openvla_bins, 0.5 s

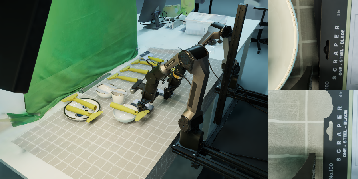R 199 22 1381, -25 73 64, 49 -47 73, 84. L 62 85 1252, -12 67 73, 58 -55 60, 84. Camera 746, 0 -86 -52

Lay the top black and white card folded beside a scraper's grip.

128 128 128 128 128 128 215 128 128 128 128 128 128 217
